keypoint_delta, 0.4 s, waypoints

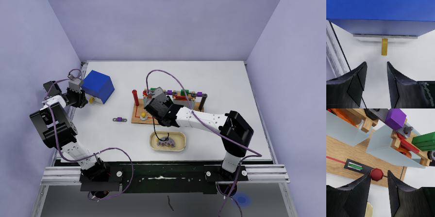R 49 804 472, 11 57 81, 83 -50 25, 27. L -449 863 560, 27 65 71, 93 2 -37, 35. Camera 942, 0 86 50, 100 0 0

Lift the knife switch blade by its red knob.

R562490498442478505445510504 L521470455506502496497504498
